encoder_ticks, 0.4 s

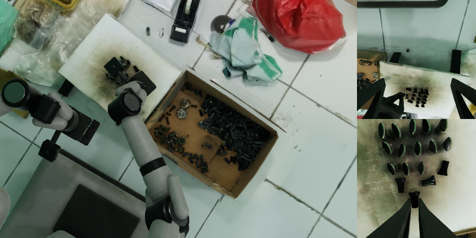R joints -34 -5 -57 -70 -9 65 -38, 472 104 145, 13 21 -97, 95 -32 6, 10. L joints -4 72 -7 -141 -23 -51 -91, 302 171 275, -2 -5 -100, 0 100 -5, 89. Camera 370 -105 1462, 6 4 -100, 49 -87 0
1663,1991,1400,1247,1942,2785,1614,10,2008,2869,1966,445,1787,1463,1008,89

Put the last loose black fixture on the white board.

1674,1983,1406,1264,1933,2762,1623,0,2008,2869,1966,445,1787,1463,1008,89
